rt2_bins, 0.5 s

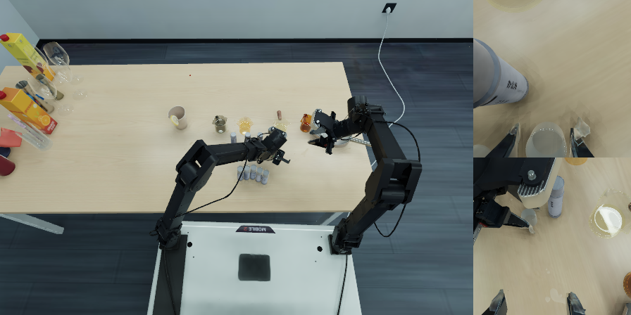R 357 -211 151, 16 66 -74, 97 -24 -1, 43. L 361 -78 20, 47 -28 -83, -50 -87 1, 37. Camera -159 45 957, 47 3 -88, 3 -100 -1

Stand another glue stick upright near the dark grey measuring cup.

0 128 128 128 128 128 128 127 123 129 161 127 128 128 146
